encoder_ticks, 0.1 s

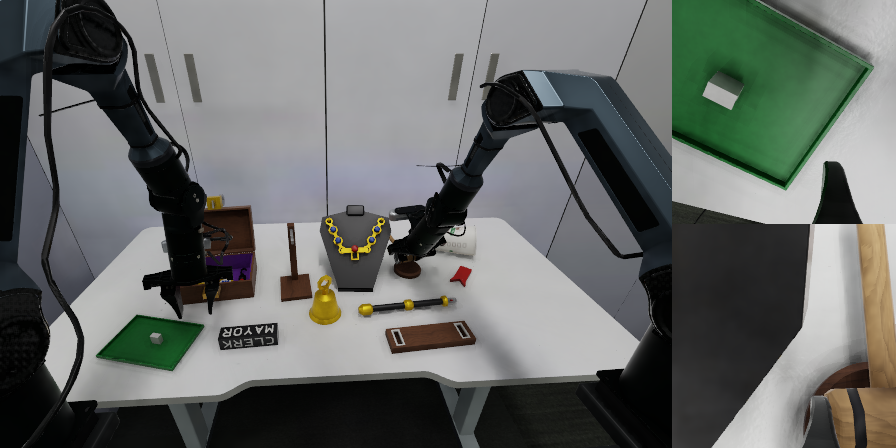R joints 13 142 -73 4 -8 -4, 478 -187 42, 52 12 -85, 23 -97 0, 48. L joints -10 121 -51 9 28 -32, 280 273 80, -10 7 -99, 25 -96 -9, 44. Camera -175 34 505, 87 -5 -48, -6 -100 0
2196,3661,1216,2097,1952,2005,48,1937,3428,1468,2147,2369,1686,44

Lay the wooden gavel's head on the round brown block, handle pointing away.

2194,3671,1223,2082,1952,2013,66,1840,3445,1430,2203,2422,1873,50
